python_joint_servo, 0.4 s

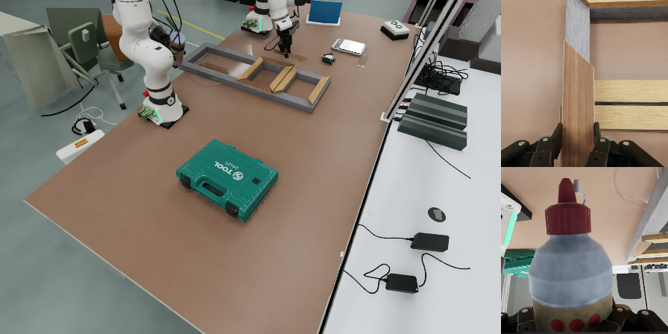R joints 84 7 54 -143 -31 81 -13, -70 -275 203, 91 -10 -41, 11 99 0, 68. L joints -30 14 -20 -133 43 151 -87, 360 140 129, 31 1 -95, 4 -100 0, 37. Camera 876 -1126 869, -31 51 -80, 86 51 -1
right.servo_j([1.474, 0.117, 0.938, -2.502, -0.541, 1.418, -0.229])
right.gripper.move(0.068)
left.servo_j([-0.525, 0.237, -0.352, -2.330, 0.759, 2.641, -1.522])
left.gripper.move(0.037)

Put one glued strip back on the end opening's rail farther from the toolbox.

right.gripper.move(0.030)
left.servo_j([-0.415, 0.404, -0.297, -2.102, 0.717, 2.634, -1.286])
left.gripper.move(0.000)
